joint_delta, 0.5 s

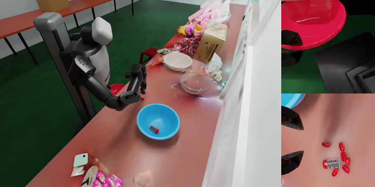R joints -59 -23 77 -109 41 -3 92, 373 37 146, 17 8 -98, 13 99 10, 55. L joints 75 11 16 -110 -97 -23 4, -21 277 -75, 46 -23 -85, -76 38 -52, 7. Camera 386 -888 1030, -4 71 -70, 100 5 0

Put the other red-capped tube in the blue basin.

R510696617651603540467501 L500500500500500500500493
